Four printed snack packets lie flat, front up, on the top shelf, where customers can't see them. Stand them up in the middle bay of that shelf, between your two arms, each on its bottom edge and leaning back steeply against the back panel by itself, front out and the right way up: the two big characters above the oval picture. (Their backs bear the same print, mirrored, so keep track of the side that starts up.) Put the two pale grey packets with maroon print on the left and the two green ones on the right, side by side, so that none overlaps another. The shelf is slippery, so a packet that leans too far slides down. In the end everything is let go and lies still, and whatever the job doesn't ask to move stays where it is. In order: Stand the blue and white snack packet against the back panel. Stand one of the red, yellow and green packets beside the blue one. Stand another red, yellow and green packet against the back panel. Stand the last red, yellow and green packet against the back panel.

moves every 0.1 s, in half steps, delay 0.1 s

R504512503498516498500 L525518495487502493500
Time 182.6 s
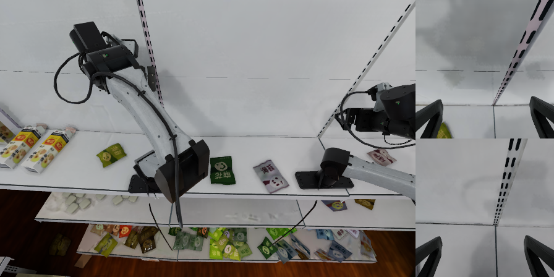C548 R620599367495554584600501505098 L445578380500554584600498502098

R507522505496530497500 L549536489474504487500
R505522505494526497500 L541534488474500489500
R507524505493526495500 L533538486472490488500
R508526512493530495500 L538542483468488488500
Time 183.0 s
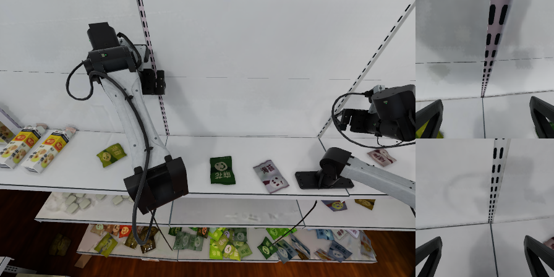C548 R621602367507555583600501491098 L454583379510563577600493494098

R508526510493526495500 L529538485472486488500
R510528512491524494500 L527542487469482490500
R515530515489528496500 L536548484465484489500
R515528517488528498500 L535546486467484492500
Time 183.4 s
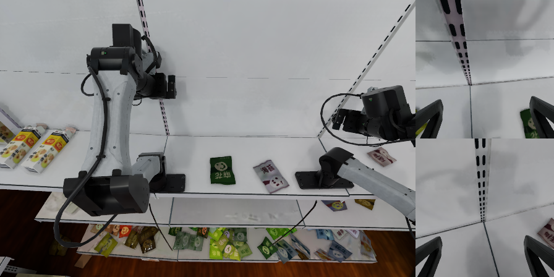C548 R623606368523558579596498473098 L463589376516574565599486492098

R525526517492530498500 L537542487469480492500
R533526517496530501500 L543542486471482494500
R536532513490522498500 L550544483469482494500
R528538514486508497500 L552544484471480494500
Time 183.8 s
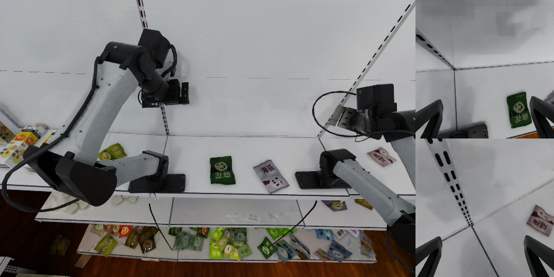C548 R630610371544559568585498447098 L473596373520584550598481493098

R523538521488504500500 L556542482472478497500
R533540521489510502500 L559542479472480497500
R522530514491506502500 L537530487480480498500
R533530510491510502500 L539528487482480499500
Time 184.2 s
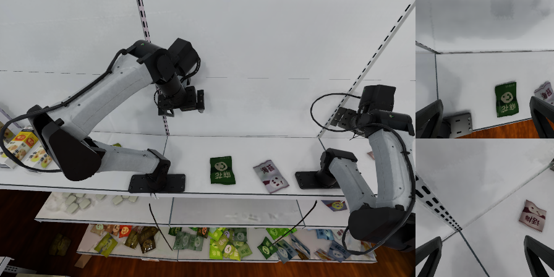C548 R637616373551562560579495438098 L484603369520591536598479499098

R547530511495516503500 L550530483482484499500
R562540508493522505500 L565534480480486498500
R540534506493512505500 L547524489486486499500
R542532504495510505500 L547524487486484499500
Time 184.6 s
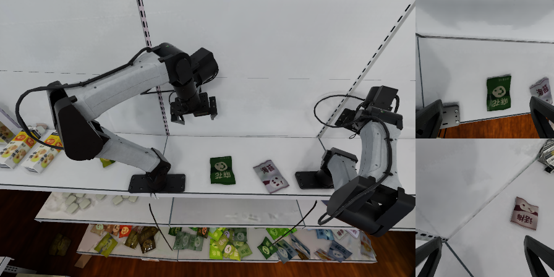C548 R646621373558564551570494428098 L493609366518595526598480505098

R555532502499514506500 L556524482486486497500
R568540497497518507500 L571528479482488499500
R545536498497510507500 L554520484486488497500
R545534496497508506500 L558516483487488495500
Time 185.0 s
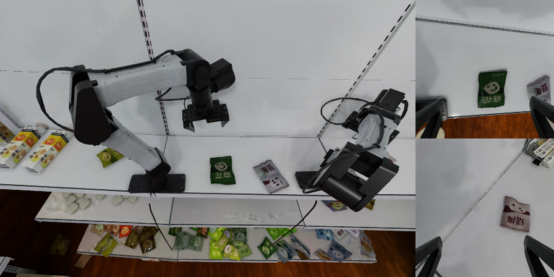C548 R656626373562566542560494420098 L502615363514597518598484511098

R556530492501510504500 L569512481487488493500
R568538485499514506500 L582518477483488495500
R545534490498508508500 L566506484487490493500
R543532490501506506500 L567504482487488491500
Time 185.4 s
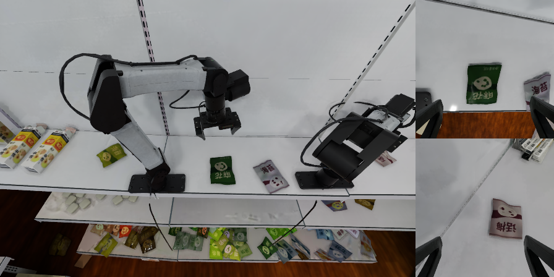C548 R667631371564568535552495415098 L511620359511599510598487516098

R554532486503510505500 L575504480487490491500
R567534478503512505500 L586514474483490493500
R544532484501508506500 L567508480487490493500
R535536488500504508500 L569508479487490493500
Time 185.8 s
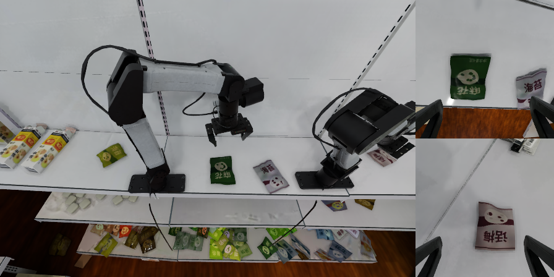C548 R676637367565571529544497410098 L521625356511599502597489521098

R540538491503504507500 L578508476487490491500
R546550484500508510500 L589516470483490493500
R530534492500504508500 L566510476487490495500
R518510499 L568510476487490493500
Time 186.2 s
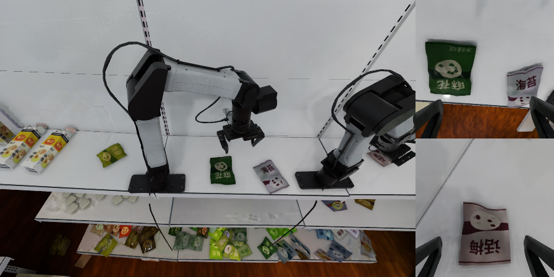C548 R682646364561575525540498408098 L531629352511599496596491525098

R517488507505498495500 L576510474487490493500
R517482507505498495500 L588520468483490493500
R515484507505498495500 L566514472487492495500
R513486507503498494500 L566512472485490495500
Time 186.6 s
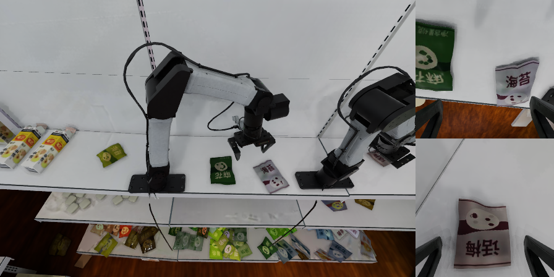C548 R682647364560576525539499408098 L540634349511599490595493530098

R513486507 L575512470485490493500
R511486504 L581518469485490493500
R511488504 L565516470487492495500
R509490504 L554514476488492498500
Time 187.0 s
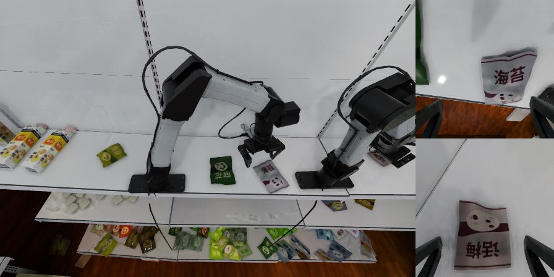C548 R683647364561575526540499408098 L549639345511598484594495534098

R506494503 L546512482491494496500
L544514484493494497500
L538512485492496498500
L535508486494498497500
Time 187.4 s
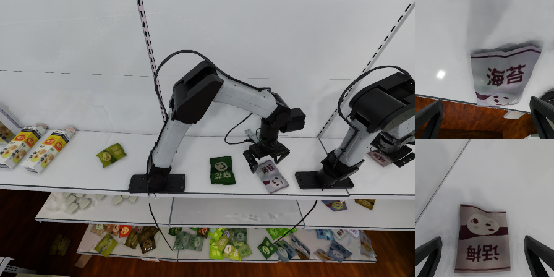C548 R684646364562574526540499408098 L554643342511597480593497537098

L532506490494498497500
L531504490494498497500
L531504490495498495500
L531504490495498495500
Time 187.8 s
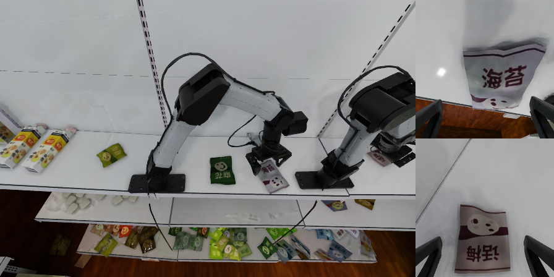C548 R684646364562574526540499408098 L556646341510597478592499538098

L529502489
L524498490
L522494492
L522492494
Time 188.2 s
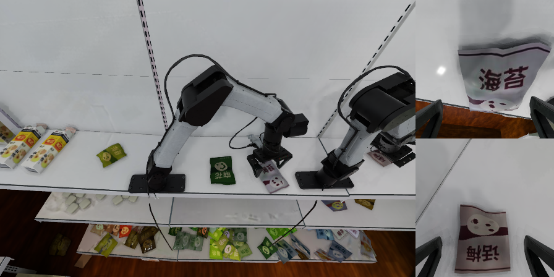C548 R684646365562574526540499408098 L557647341510597477592500539098

L521492496
L521492496
L515494495
L509498498
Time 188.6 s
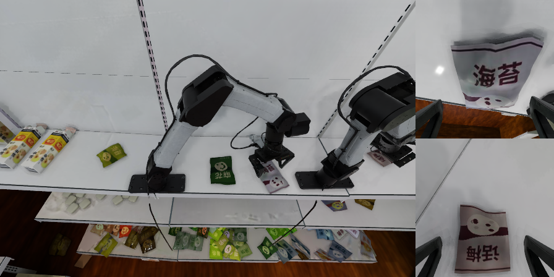C548 R684646365562574526540499408098 L559646340512596476592499539098

L504500499
hold
hold
hold
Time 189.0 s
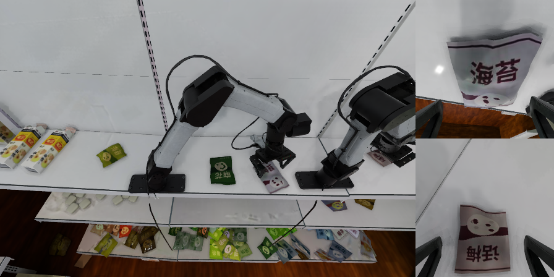C548 R684646365562574526540499408098 L560646340512596476592498539098

R506502501500500502500 L509502508502504498500
R509504504 L516504513505508495500
R506514503499500506500 L510516512504508499500
R498524500498500510500 L498524508504506503500
R494520499498500508500 L495522507503504505500
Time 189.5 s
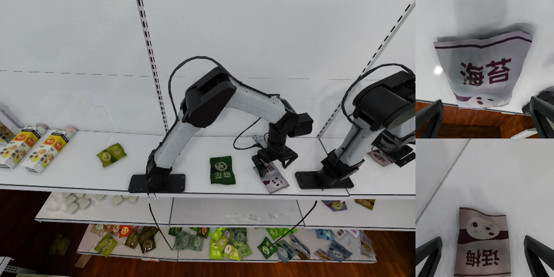C548 R685647365561575526540499408098 L562647340513596476593497538098

R496518499 L493522507
R498518500499500506500 L493522507501504504500
R494524499498500508500 L491524506501504506500
R494520499498500508500 L489524506501504506500
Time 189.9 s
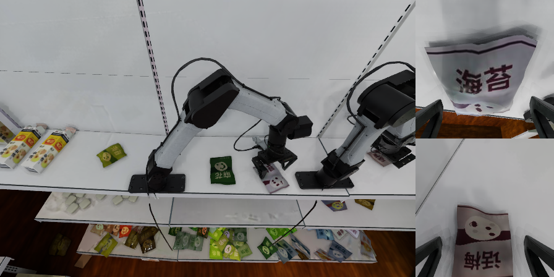C548 R685649365559577525540499408098 L562650340512596476593498537098

R496518499 L493520507
R498518500499500504500 L495518507501502504500
R496520499499500506500 L495520507
R494518499499500506500 L493518507
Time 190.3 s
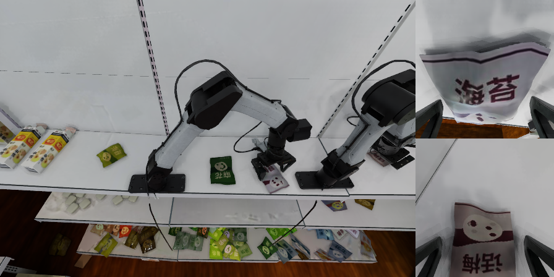C548 R685652365557578525540500408098 L562653340509596475593500537098

R496510499 L495508507
R496506499 L493508507
R496504499 L493506507
R496504499 L493506507
R496504499 L493506507
R496504499 L493506505
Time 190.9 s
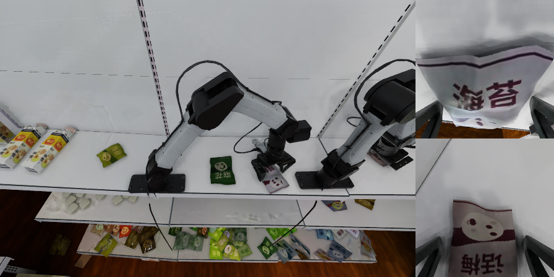C548 R685653365556579524540500408098 L562654340509596475593500537098

R496504499 L493506505
R496504499 L493506503
R496504499 L493506503
R496504499 L493506503
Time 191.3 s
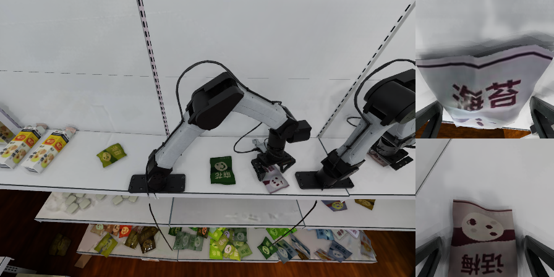C548 R685653365556579524540500408098 L562654340509596475593500536098

R496504499 L493506503
R498504500 L493506503
R498504500 L493506503
L494506501
L494506501
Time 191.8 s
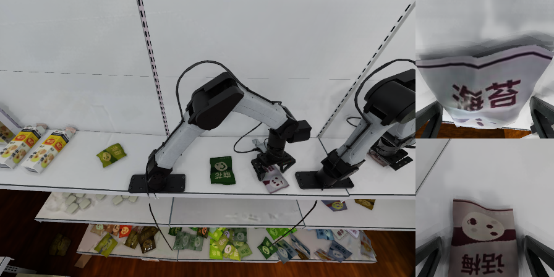C548 R685653365556579524540500408098 L562654340509596475594500535098

L494506501
L494506501
R498502500500500502495 L494506501502500502495
R498502500500500502495 L494504501502500502495
R498502500500500500494 L494504501501500504494
R498500500500500500494 L496504501502500502494
R498502500500500502494 L496504501502500502494
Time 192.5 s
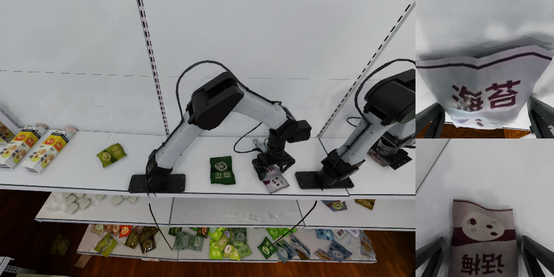C548 R685653365556579524540500408091 L563654341510596476594499535091

R498502500500500502494 L496504501502500502494
R498500500500500500494 L496504501502500502494
R498500500500500500494 L496504501502500502494
R498500500500500500494 L496504501502500502495
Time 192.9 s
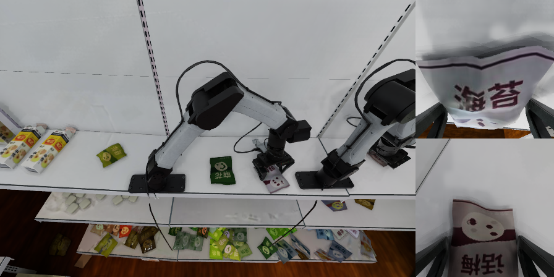C548 R685653365556579524540500408082 L563654341510596476594499535087

R498500500500500500494 L496504501502500502507
R498500500500500500494 L496504501
R498500500500500500494 L496504501
R498500500500500500494 L498504502
